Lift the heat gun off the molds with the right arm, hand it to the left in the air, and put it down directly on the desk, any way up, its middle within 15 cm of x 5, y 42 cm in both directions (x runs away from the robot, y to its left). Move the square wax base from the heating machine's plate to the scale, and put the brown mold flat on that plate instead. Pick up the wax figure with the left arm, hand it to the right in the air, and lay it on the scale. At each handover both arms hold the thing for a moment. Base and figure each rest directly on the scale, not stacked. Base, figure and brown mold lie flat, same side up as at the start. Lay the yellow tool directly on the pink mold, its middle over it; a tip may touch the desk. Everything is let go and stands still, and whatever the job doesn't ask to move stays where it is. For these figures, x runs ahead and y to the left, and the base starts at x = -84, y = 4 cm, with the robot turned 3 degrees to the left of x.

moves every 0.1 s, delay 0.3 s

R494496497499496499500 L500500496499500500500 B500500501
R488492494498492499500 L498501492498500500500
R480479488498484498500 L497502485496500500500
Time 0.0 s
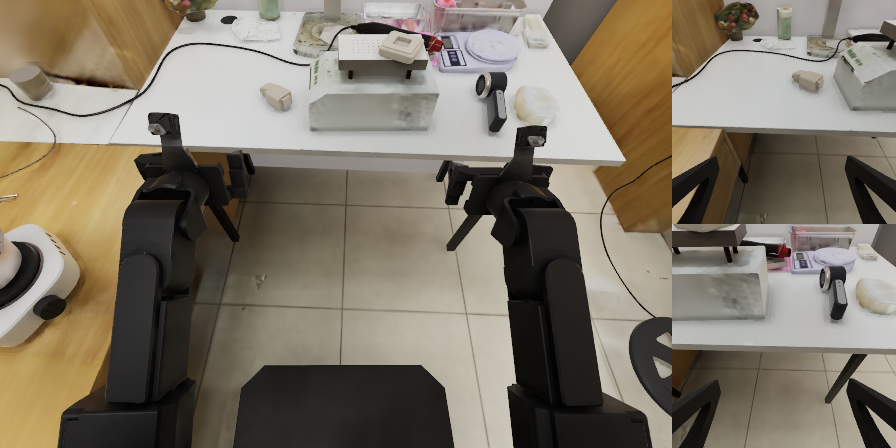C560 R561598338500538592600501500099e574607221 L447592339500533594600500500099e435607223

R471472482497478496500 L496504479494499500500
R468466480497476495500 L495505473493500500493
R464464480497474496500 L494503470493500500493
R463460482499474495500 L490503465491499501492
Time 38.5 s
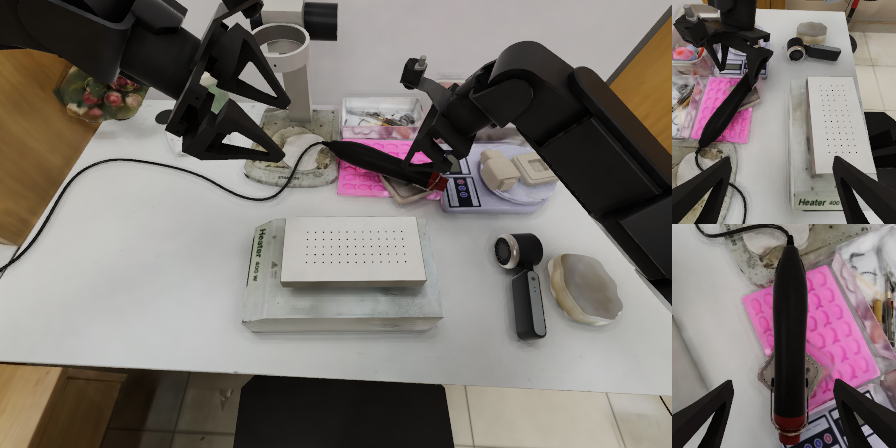C560 R532592341456587522545499589078e610570280 L486557316574567500501499400080e388497283

R501499483 L500499485e493506493 B520497500
R501499484 L502498485 B520497499
R501499484e502509487 L502500484 B520497500
R501499484e502509487 L501500484 B521496500
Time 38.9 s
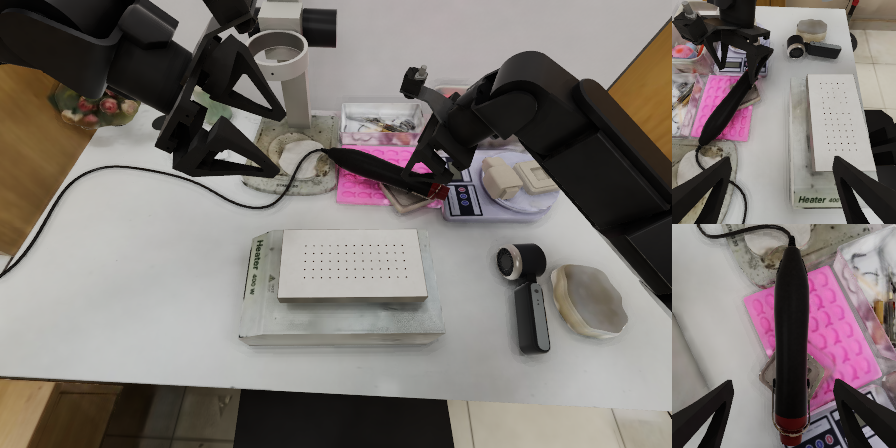C560 R532592335456587522545500589078e611572275 L485557310574567500500500400080e385498280

R498499484 L500500484 B520496500
R498498484 L500500485 B521496500
R500498484 L501501485 B520497500
R501499484 L501501485 B520497500
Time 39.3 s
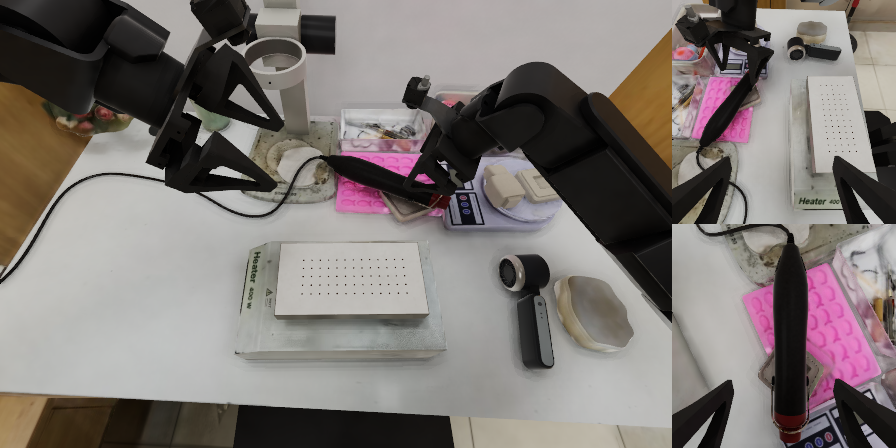C560 R529597325456587522545500589078e609578267 L483562299574567500501500400080e381503271

R501500484 L500501484 B520497500
R500499484 L500501483 B520497500
R501499484 L500501484 B520497500
R501498484 L500501484 B520497500
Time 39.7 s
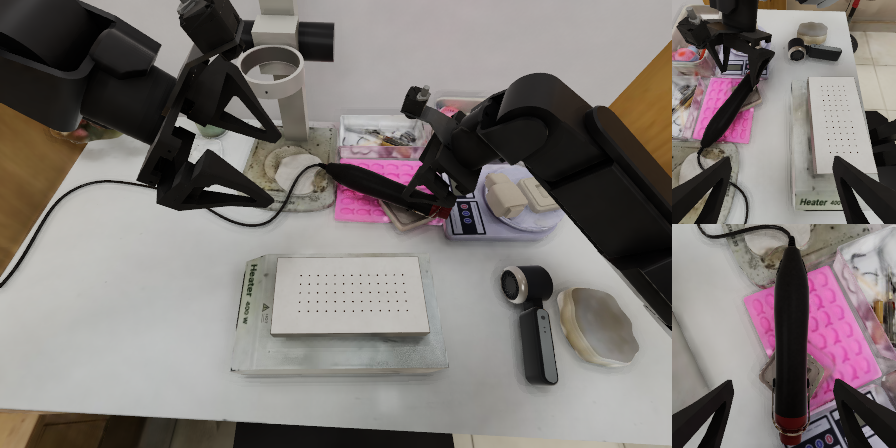C560 R531592326456587522544500590078e613575271 L485556301574567501501500400080e382499275

R502499484 L500501484 B520497500
R501499484 L500501484 B520496500
R501499484 L500502483 B520496500
R501498484 L499502484e495508494 B520496500
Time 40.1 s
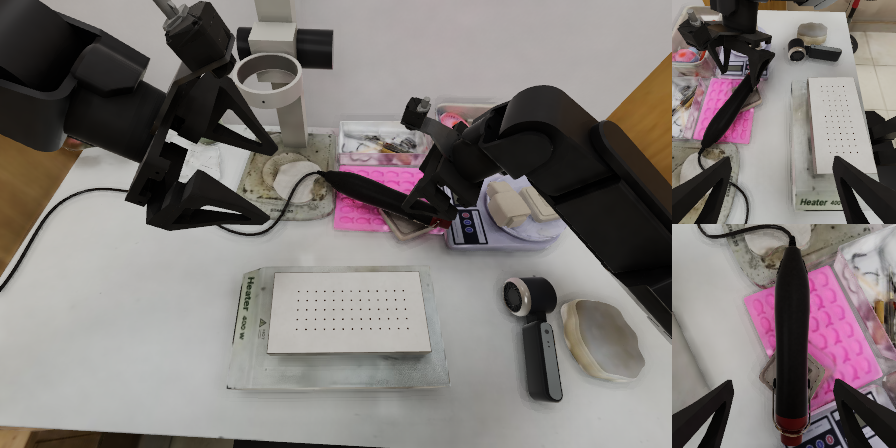C560 R530597318456587522544500590078e613580265 L484561293574567501501500400080e379504269

R501498489 L500502488e496508496 B516497500
R502499494 L502500494 B511498500
R503499497 L502499499 B506498500
R503499497 L502499498
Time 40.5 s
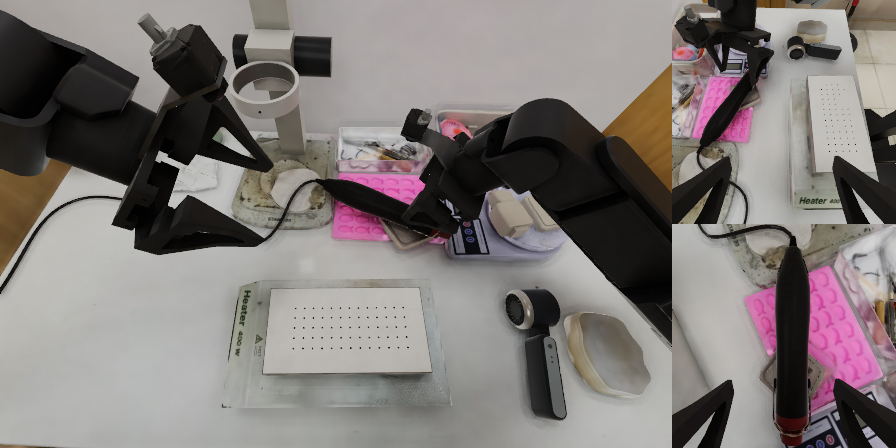C560 R529594315456587522544500590078e613579264 L484560289574567500501499400080e378503268

R503499497 L502500498
R502499497 L501500498
R502500498
hold
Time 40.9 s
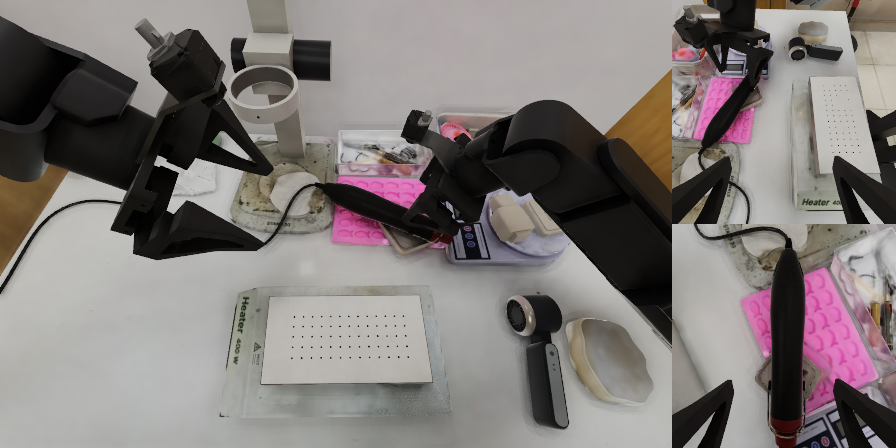C560 R529593312456587522544500590078e613578261 L483558286574567500501500400080e377503265

hold
hold
hold
hold
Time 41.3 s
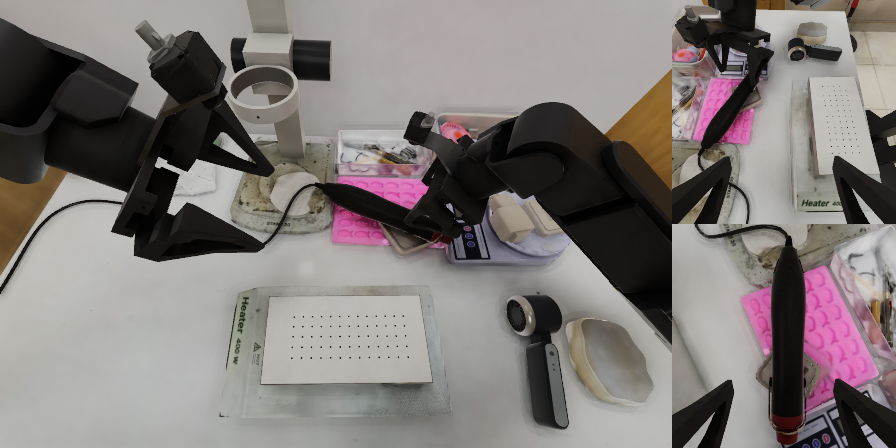C560 R529593312456587522544500590078e613579260 L483558286574567500500500400080e377503265

R494509503500501501500
R489518507500502501500
R485527507e494499510
R482533509497501500500e493497514
R491531508498501497500
R495523508
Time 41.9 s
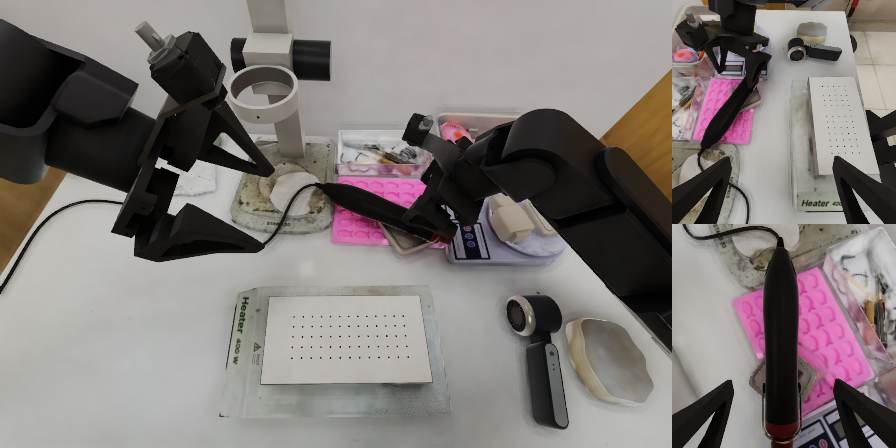C560 R526598314453585525547499588078e612580260 L483558286574567500500500400080e377503265

R494521505
R493523502e497498507
R495518499497499500500e499497506
R500511499497499498500
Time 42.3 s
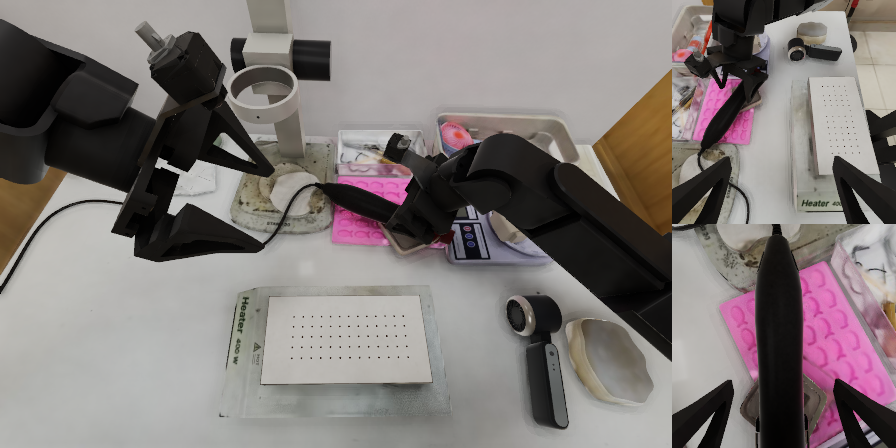C560 R525605316456586526548498588078e611580262 L483558286574567500500500400080e377503265

R502503504
R502502504
R501502504500501499460
R501501504500501499460
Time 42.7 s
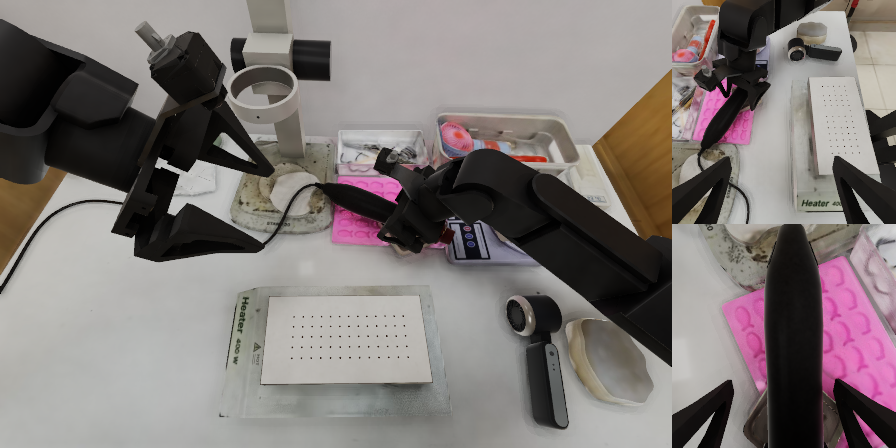C560 R522611315455586524546500589078e610580262 L483558286574567500500500400080e377503265

R501500504500500499461
R500500502500500500481
R500500502500500500481
R500500502500500500481
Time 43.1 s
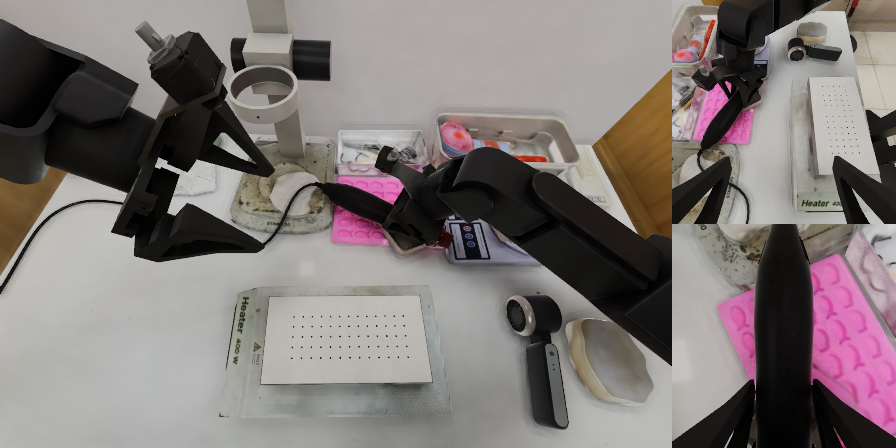C560 R522611316455586524547500588045e610580263 L483558286574567500500500400080e377503265

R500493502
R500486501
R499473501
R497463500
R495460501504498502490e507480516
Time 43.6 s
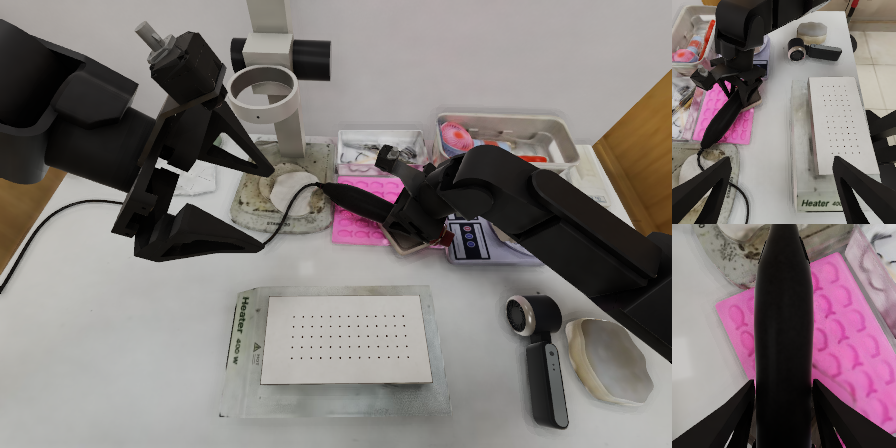C560 R523611316457588522548501588045e610579264 L483558286574567500500500400080e377503265

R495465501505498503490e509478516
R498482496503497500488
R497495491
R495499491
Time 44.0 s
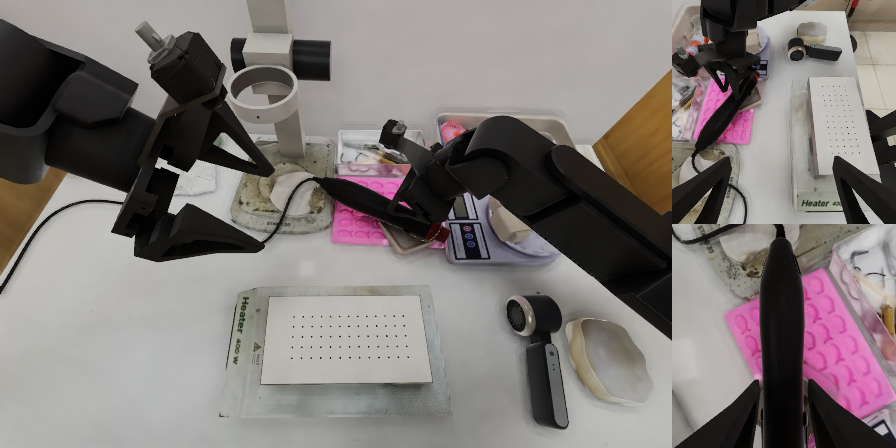C560 R523600318457587524549501587029e611575268 L483558286574567500500500400080e377503265

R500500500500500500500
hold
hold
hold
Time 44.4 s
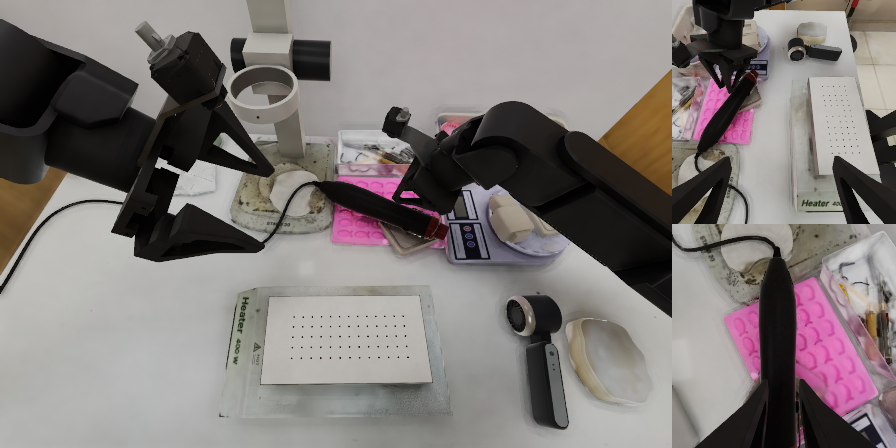C560 R524597319457587525549499587024e613572270 L483558286574567500500500400080e377503265

R499500498500499500540
R499500498500499500540
R499500499500500500539
R499500499500500500520
R499500498500499500508
R499500498
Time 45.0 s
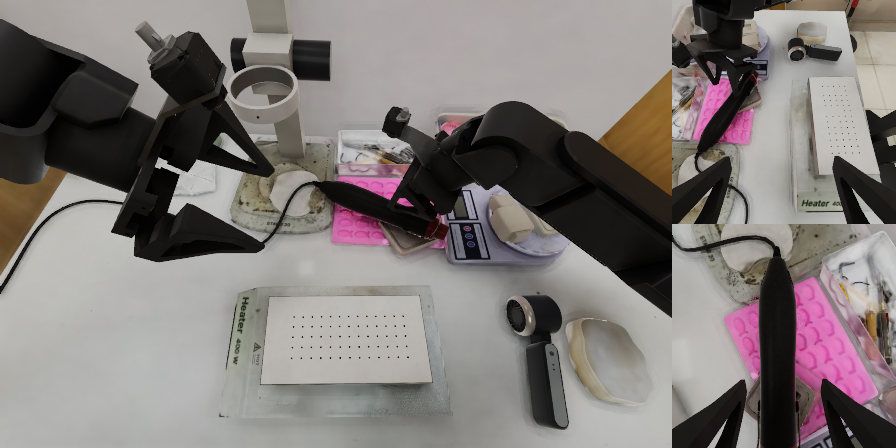C560 R524597319457587525549499587064e613572270 L483559286574567500500500400080e377503265

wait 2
R497508498
R495517496500500501500
R495523496
R496528494e499503497
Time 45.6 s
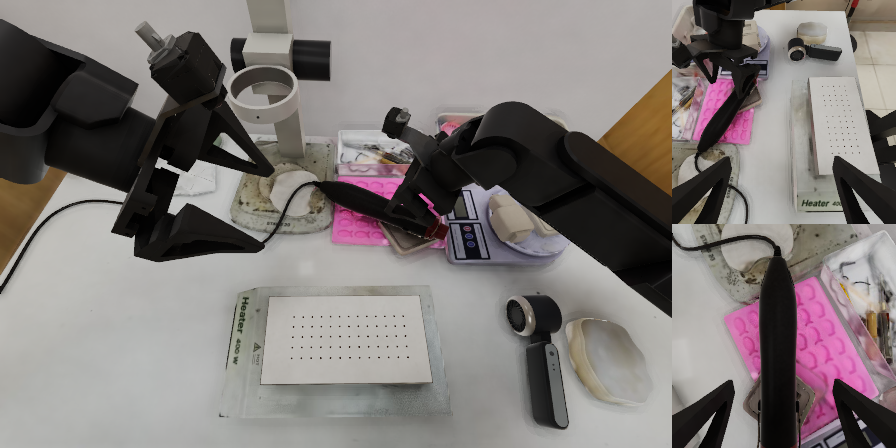C560 R524598319457587525549498587077e612572270 L483559286574567500500500400080e377503265

R495525498e499501500
R498522500
R500520503
R499520501
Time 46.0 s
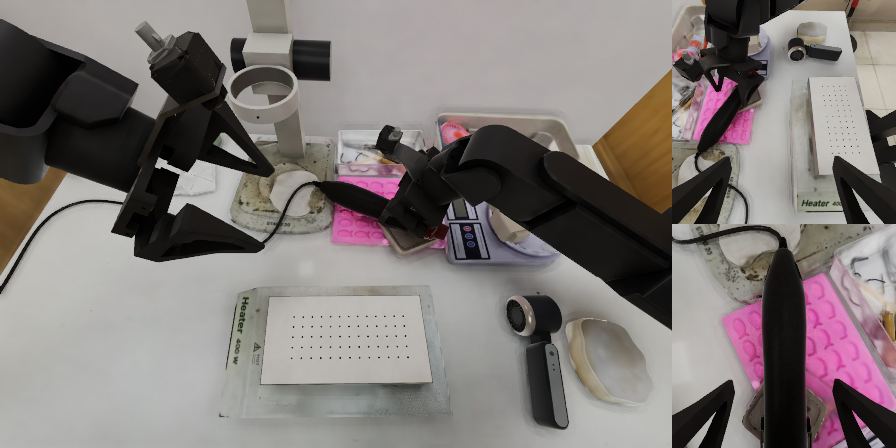C560 R521606317456586525548499588077e612573269 L483559286574567500500500400080e377503265

R498516498
R498509498
R498504499
R498503499
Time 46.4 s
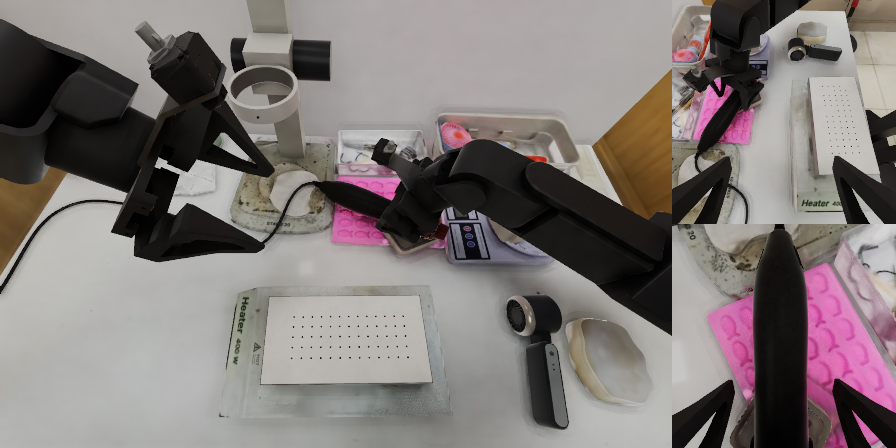C560 R522611318457586526549498587077e612574269 L483559286574567500500500400080e377503265

R498503499499500501460
R498503499499500501460
R499503499499500500463
R499502499500500500481
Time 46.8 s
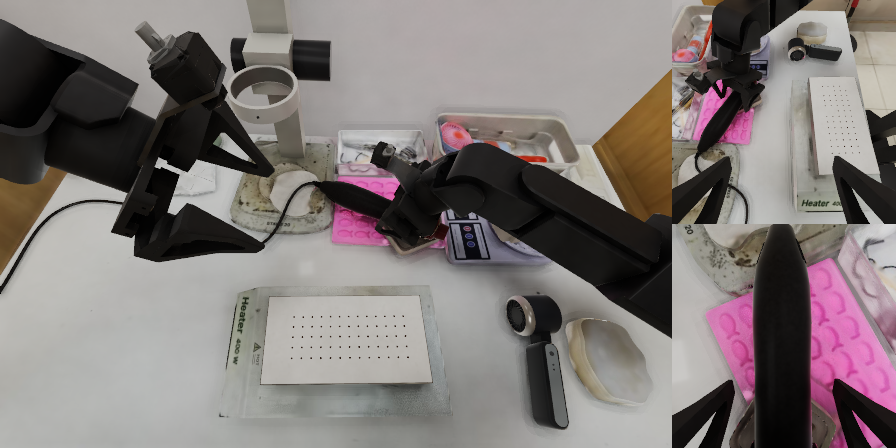C560 R521611318457587525549499587070e611574269 L483559286574567500500500400080e377503265

R499502499500500500481
R499502499499500500481
hold
hold
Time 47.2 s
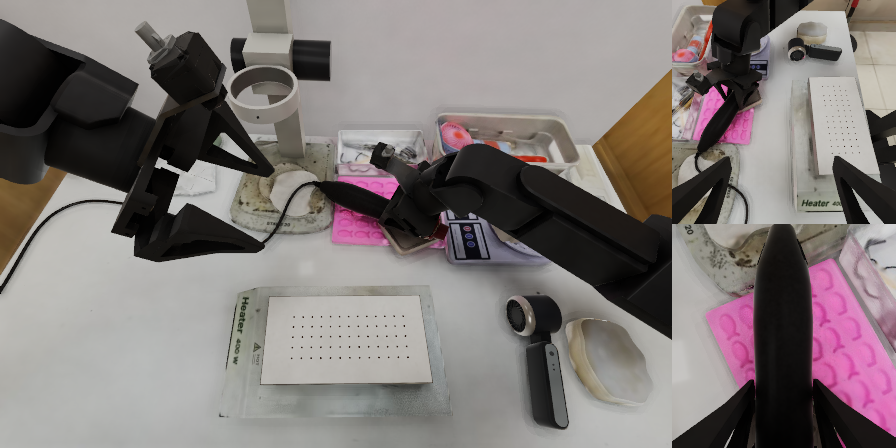C560 R521612318457587525549499587045e611575268 L483559286574567500500500400080e377503265

hold
hold
hold
hold
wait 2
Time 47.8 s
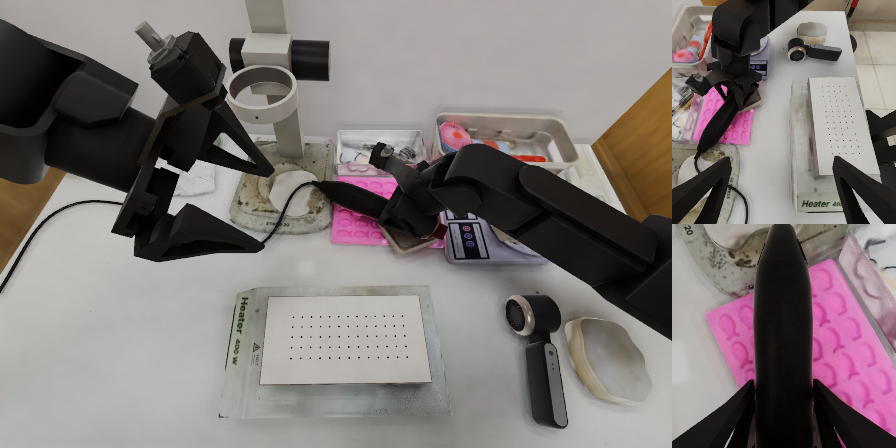C560 R521612318456586525549499587045e611575269 L483559286574567500500500400080e377503265

R501493499
R501486499
R502473500
R502461502
R500457504505498501490
R500455510508499503490
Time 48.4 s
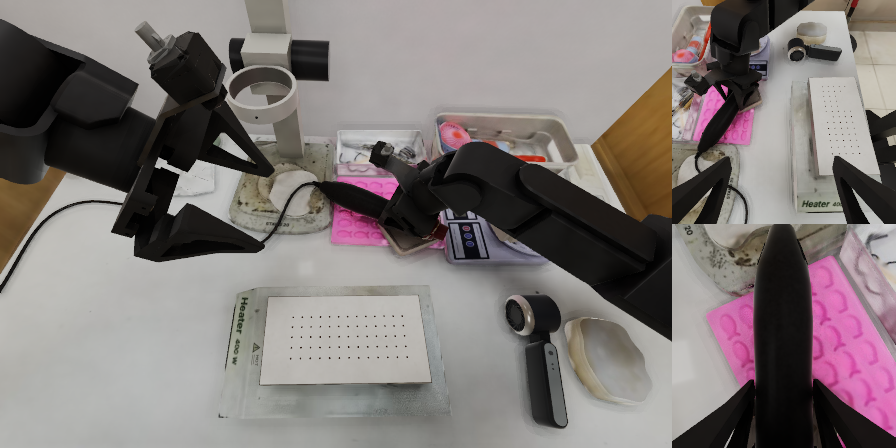C560 R521612317458588521550503587045e611575269 L483559286574567500500500400080e377503265

R501466509507499502490e508482510
R502476507506499501490e507484508
R503481507506499500490
R500484503505499501490
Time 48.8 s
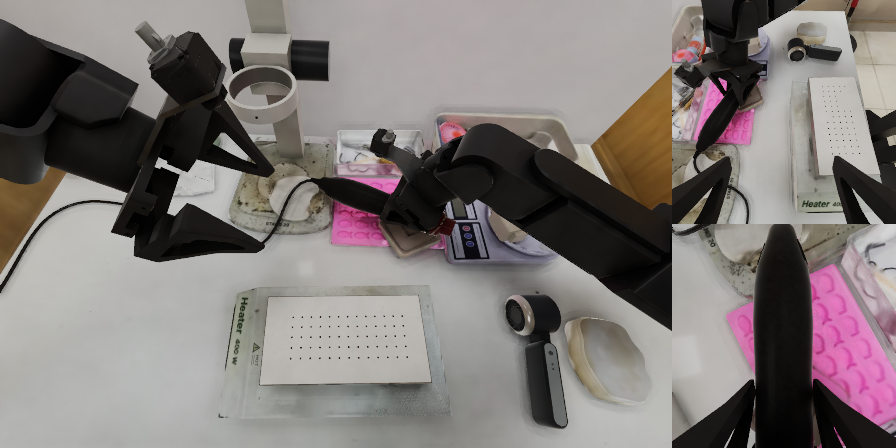C560 R521604316457588520549504587045e611573270 L483559286574567500500500400080e377503265

R500484503505499501490
R500484502504498501490
R501487504503499500490
R501492503
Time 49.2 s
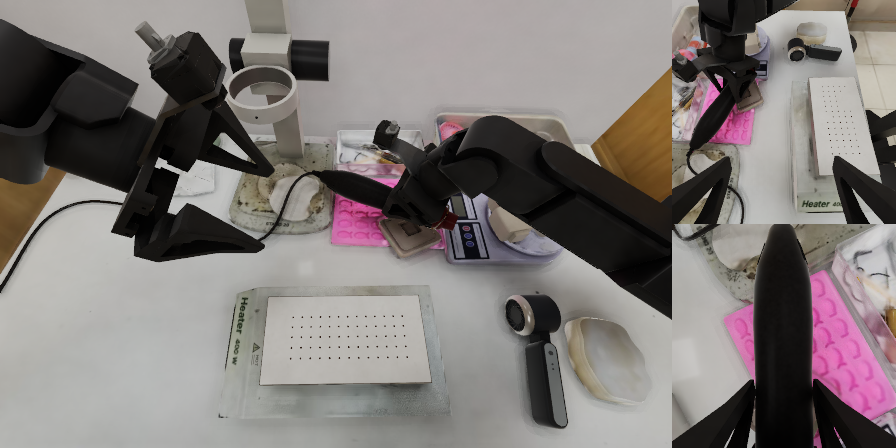C560 R521602317457588522549503587045e612571272 L483559286574567500500500400080e377503265

R500497501
hold
hold
hold
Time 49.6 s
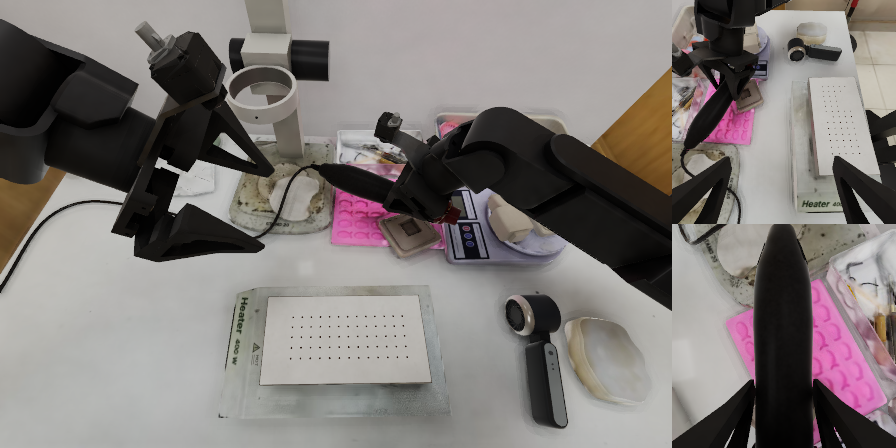C560 R521599318457587524548500588045e612570272 L483559286574567500500500400080e377503265

R499493495 L501501502500501501500
R496486489 L502502504
R489473476 L503503509500502503500
R485465467502498502490e499488512 L505505512500502504500
R481465464503485503490e504476517 L506506518500502504500
R484471463502473501490 L506506518500503505500
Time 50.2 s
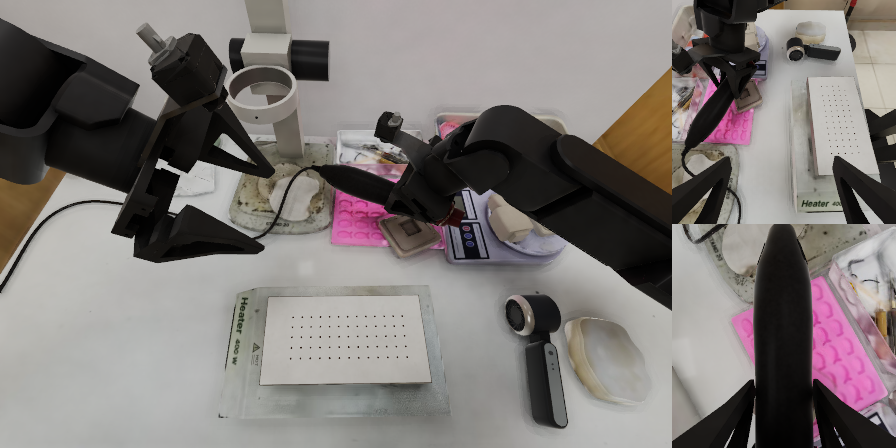C560 R522597315459588523550501587045e613569273 L483559286574568499499500400080e377503266

R492481473501476499490 L505506519500502505500
R492485475501478499490e502473516 L505505516500502504500
R492488481501484500490e502472517 L503503514
R497492487501489499490 L502503511500500502500
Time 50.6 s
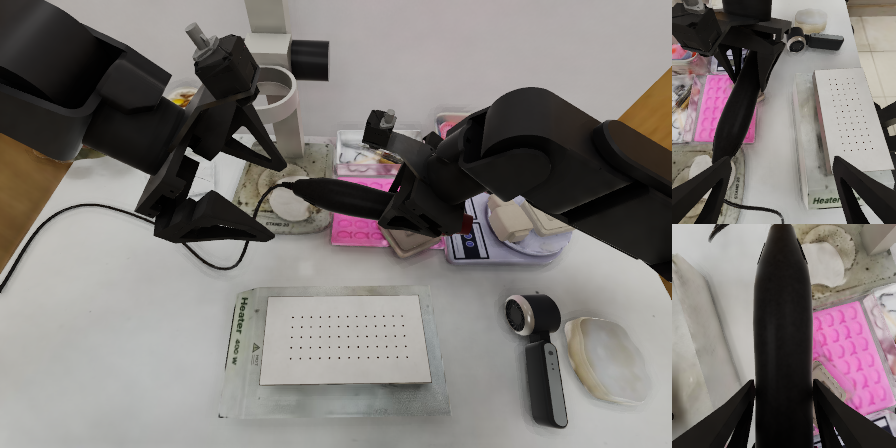C560 R515584301452587514528500596045e614562278 L485561290570572496494500400080e381502272

R499498493499495500490 L501502507
R499500497e500495503 L501501504
Re500496502 L501501503
L500501503
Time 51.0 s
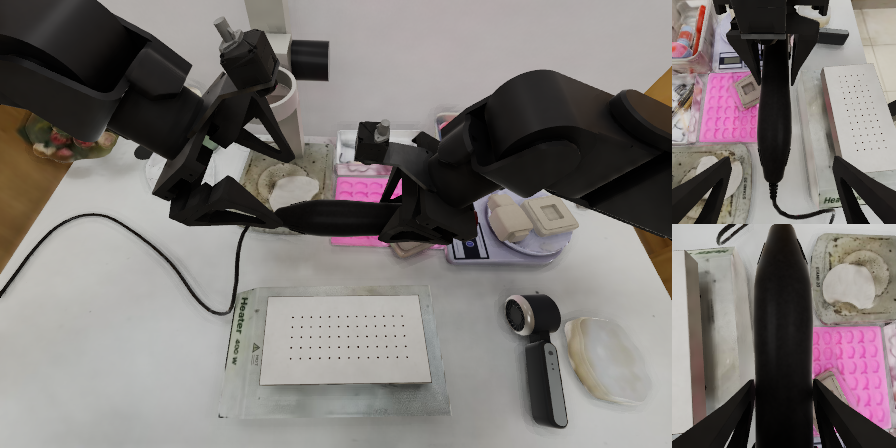C560 R513579294450587504507499600045e614553283 L486562294568573495493500400080e384502276

L500501503
L500501503
L500500502
L500500501
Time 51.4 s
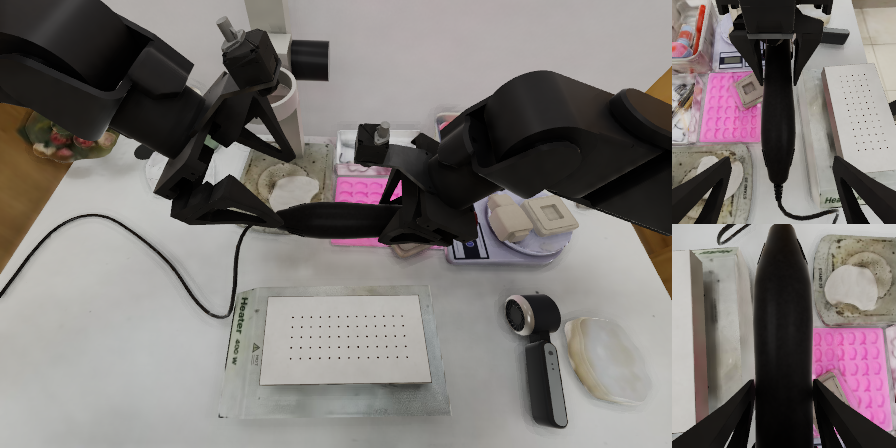C560 R513579294450586504507499600045e614552283 L486562294568574495493500400080e384502276

hold
hold
hold
hold
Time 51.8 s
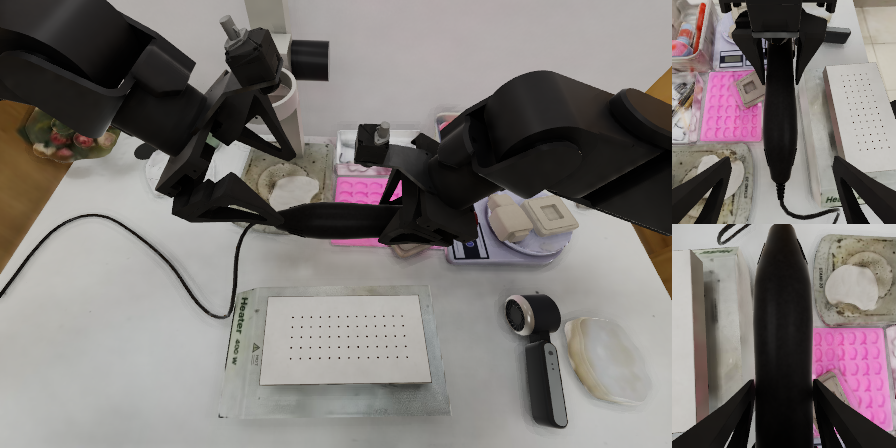C560 R513579294450586504507499600045e614552283 L486563295567574495493500400080e385502277

L505508501
L510517500
L515529498
L518535495498500500500
L513530495
L509522495
L505519498e503519505
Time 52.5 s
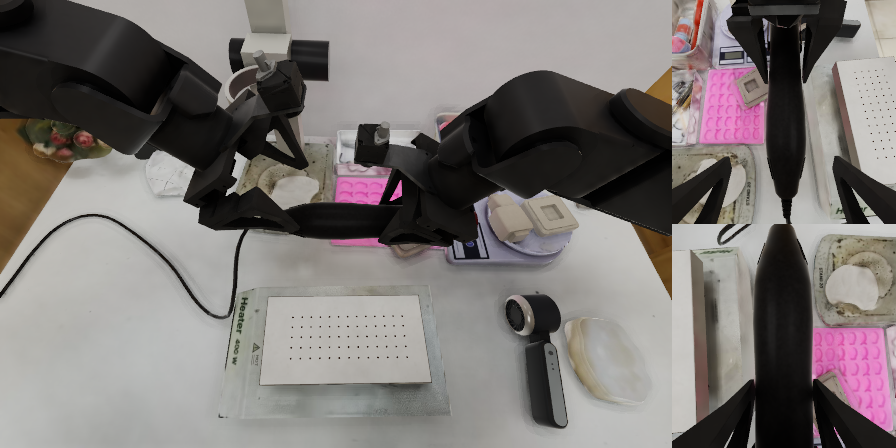C560 R513579294450586504507499600045e614552283 L490570296566575497494502400080e388505282

L505519499e503520505
L505511498
L504500501
L503497502
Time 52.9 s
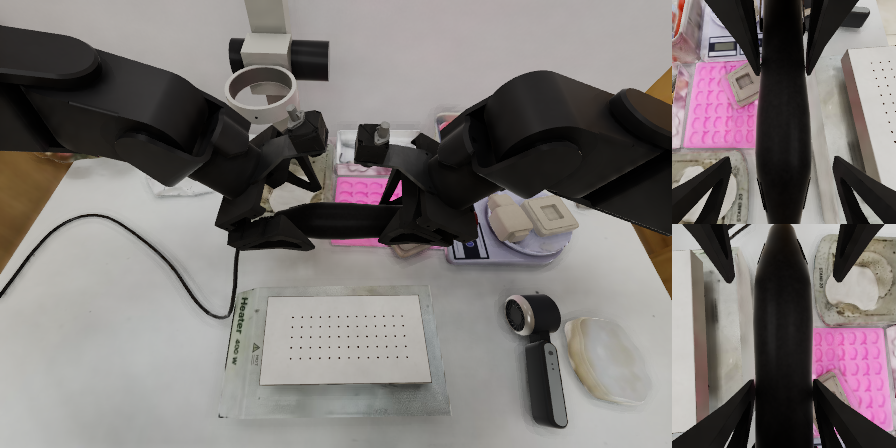C560 R513579294450586504507499600045e614552283 L493581294565576495493499400080e392511287

L503497502
L503497502501500498460
L503497502501500498460
L502498500500500498464
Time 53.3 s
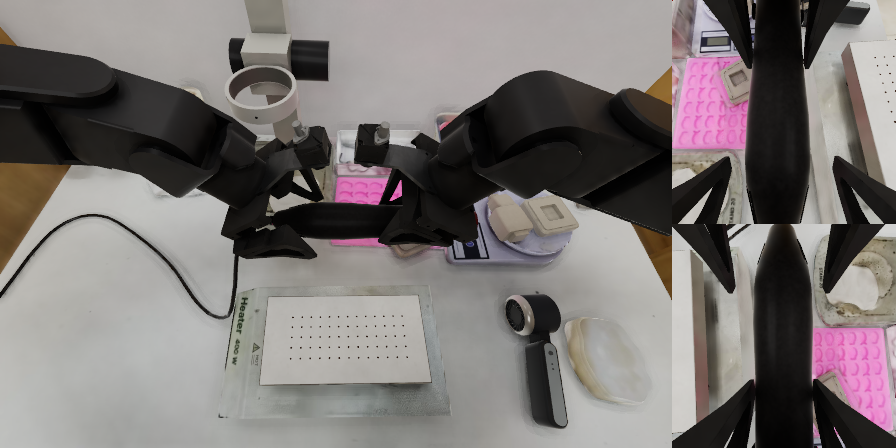C560 R513579294450586504507499600045e614552283 L493582294564576495493499400080e392513288

L501499499500500499482
L501499500500500499482
L501499499500500499482
hold
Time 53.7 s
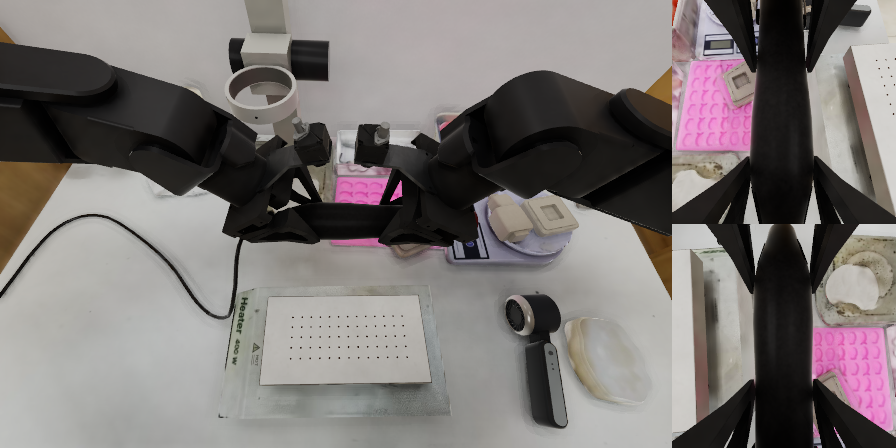C560 R513579294450587504507499600045e614552283 L494581295565576495493500400047e392513288

hold
hold
hold
hold
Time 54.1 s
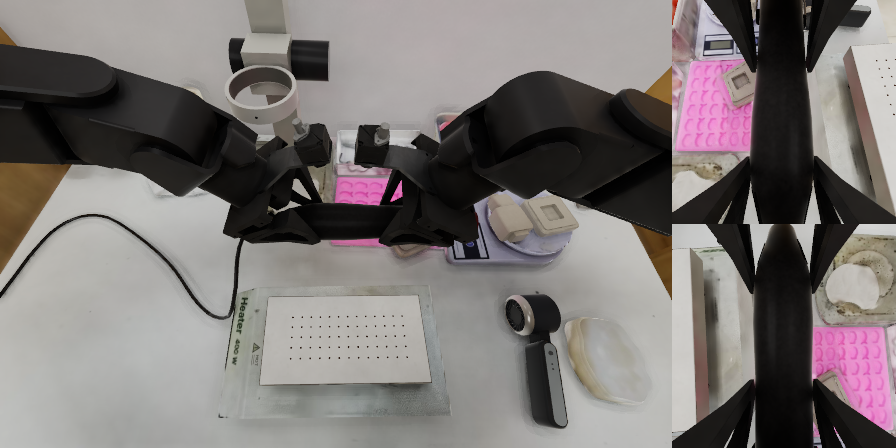C560 R513580294450587504507500600045e614552283 L494581295566575495493500400047e392514288

hold
R499500500500500500532
R499500500500500500532
R501501500500500499525
R501500500500500499506
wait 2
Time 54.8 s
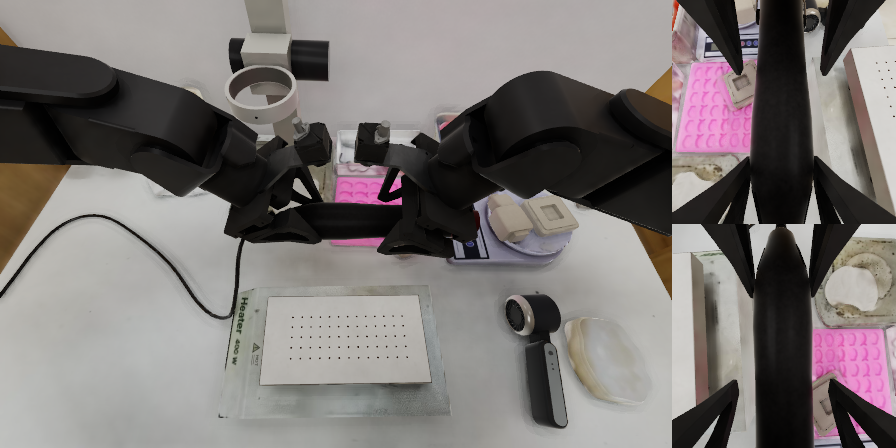C560 R513579294449586504507500600075e614552283 L494581295566575496493500400047e392514288

hold
R505490500
R510480500
R523473510e523464493
R537473519503501500500e534455483
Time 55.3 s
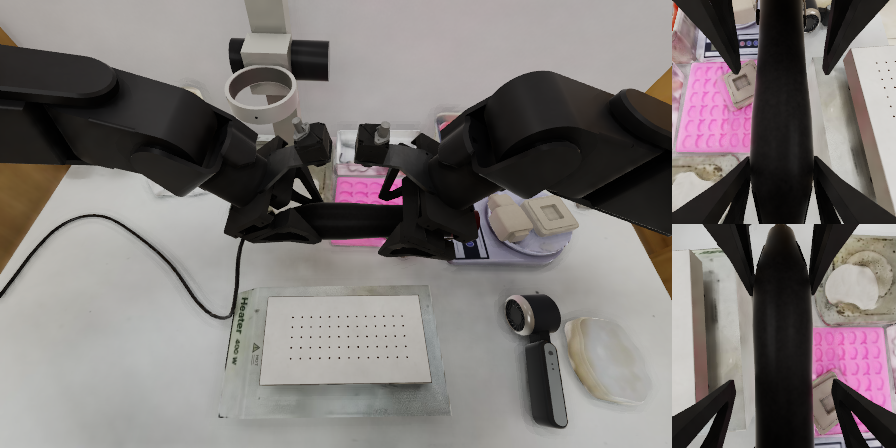C560 R513579293450587501506502600075e616550283 L494581295566575496493500400047e392514287

R551497534504502497500 L489501500500498500490
R550520542501502499500 L478503500500496500490
R538544543497494503512 L458506498500493500490
R526559537496483506512 L447508494499491501490
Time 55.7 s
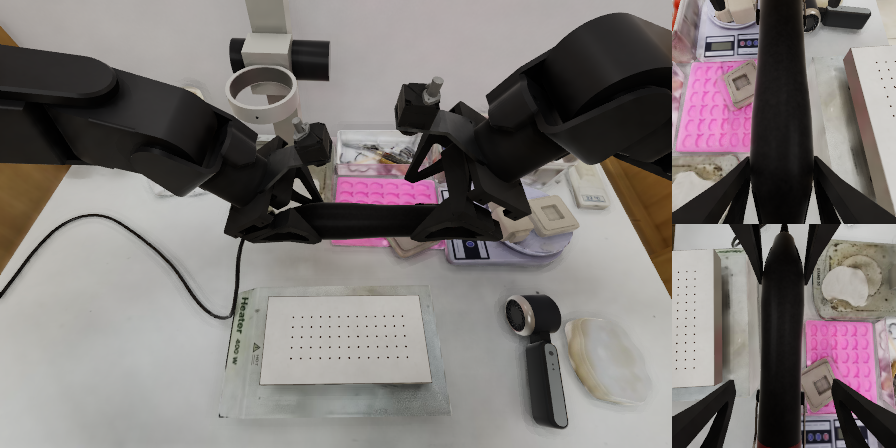C560 R522570295449586502501499600075e622542280 L494581295566575496494500400047e391514286

R515566534494481506516 L437510491497489501490
R508566531494482506510 L435510492498489500490e462501434
R505551524494487505509 L434511495499488501490e468502433
R504535521495494505505 L434512498499486500490
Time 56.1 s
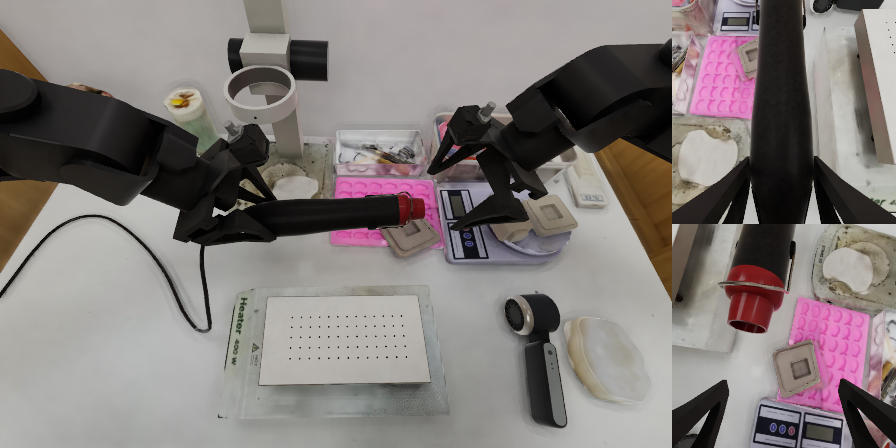C560 R535589308444582487473497596091e624545276 L473583295566575504505501400047e378513268

R504516515 L435513497499486500490
R501506508497504502500 L434515492499485501490
R503502502e503492502 L437522482494483500490
R503501502e504489503 L440526474489481498490
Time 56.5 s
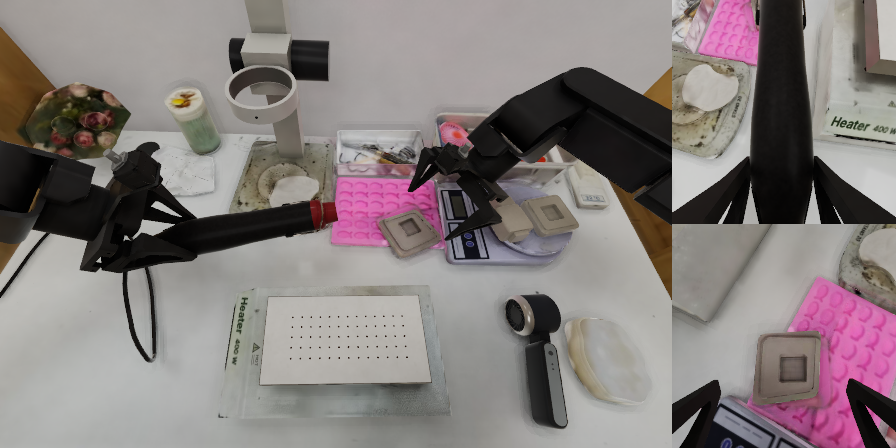C560 R535604314442577473457499590099e615556281 L448587292564575514520501402047e367512243

R508502501501500497500 L444532466486481498490
R506499503 L446533463487480498490
R502499501 L450535462488481498490
Re503488504 L454539463488483498490
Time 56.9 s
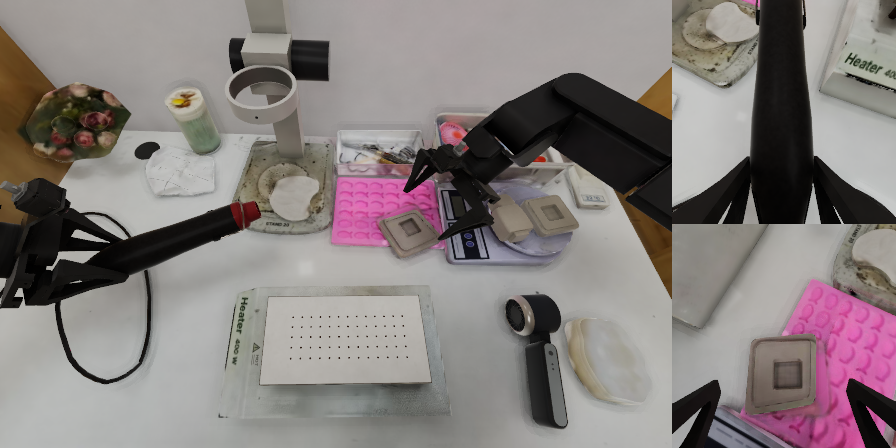C560 R535605314442577473458500591099e614556281 L425595284562576521542491410047e365510225

Re503486504 L471541476491491499490
R504499500 L486542487495497501490
R499500498 L498532496
R497501498 L501523496497501499490
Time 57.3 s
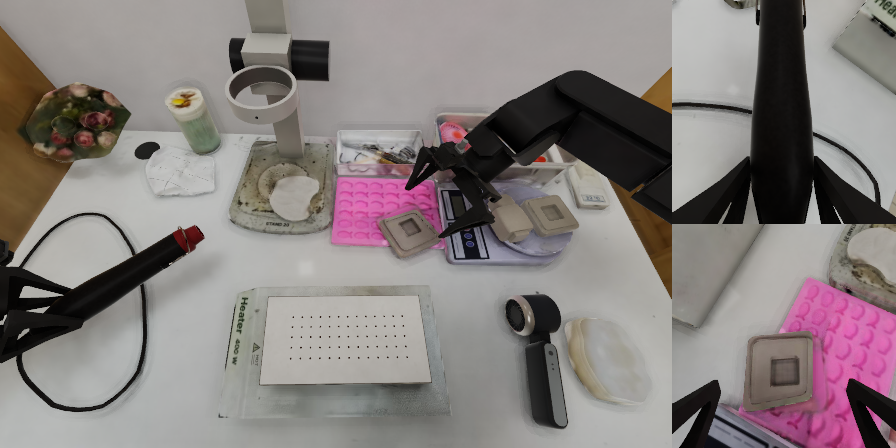C560 R536605315442577474459500591099e615554282 L409608272559576525560479423047e365509220

R497501498 L499513495
R499501499e501492504 L497508494
Re501492503 L500504495
R502498501 L500504495
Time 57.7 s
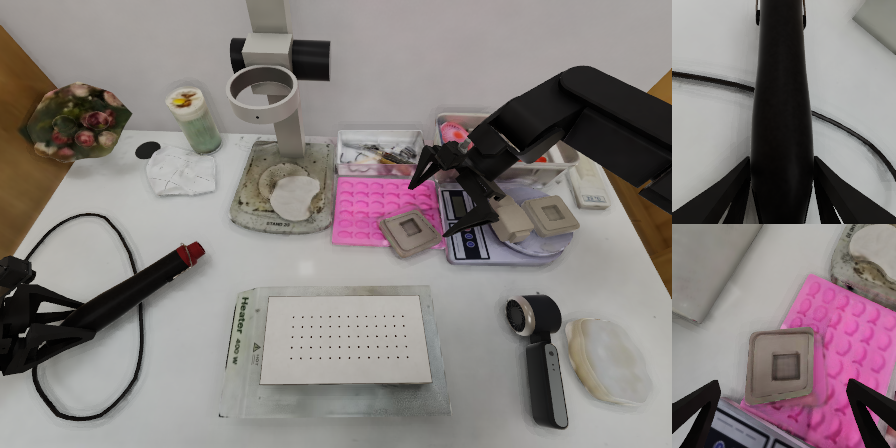C560 R536604315442577473458500591099e616553282 L408616272560576525560478423047e364512227

R502499502 L501503496499501500524
L500504495499501500524
L501503496499500500519
L500503496
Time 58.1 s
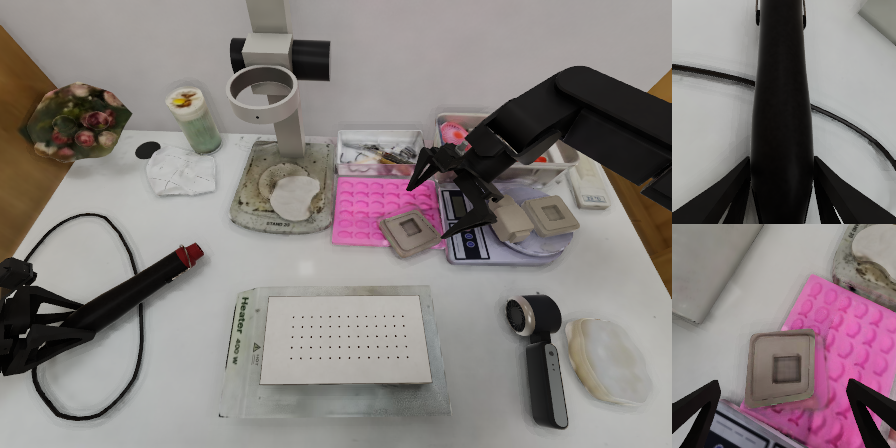C560 R536605314442577473458500591099e616551283 L408616272559577525560478423051e364512228

L500502497
hold
hold
hold
